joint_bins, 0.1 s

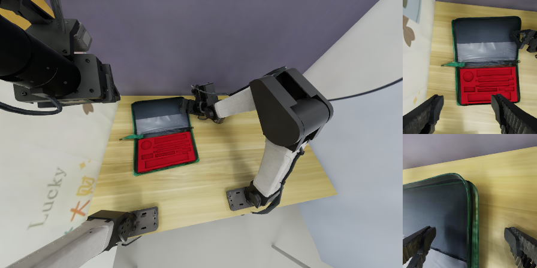R joints 18 117 59 17 -17 28, 462 -31 40, 60 50 -62, 15 -84 -52, 75. L joints -15 78 98 -84 -8 -14, 276 180 317, 46 1 -89, 1 -100 -1, 50. Camera 53 13 518, 44 -17 -88, -18 -98 9

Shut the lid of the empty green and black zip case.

128 130 126 134 127 131 239 128 128 128 128 128 128 158
